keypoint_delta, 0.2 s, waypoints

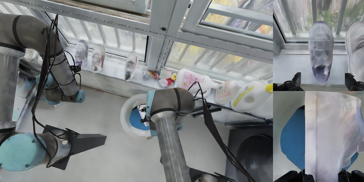R 91 1343 118, -9 99 -8, 92 11 39, 42. L -437 969 472, 16 73 67, 97 2 -25, 87. Camera 1097, 0 96 27, 100 0 0

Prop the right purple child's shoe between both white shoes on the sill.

R490470506521502528442494508 L501500500499500501499500500
